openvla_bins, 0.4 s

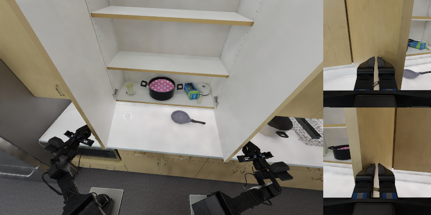R 422 162 641, -13 -81 57, 99 -8 12, 4. L -383 91 681, 35 -76 55, 94 26 -23, 4. Camera 1087, 3 -71 -71

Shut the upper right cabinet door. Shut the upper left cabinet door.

52 109 143 128 120 119 16 198 117 142 128 136 137 13
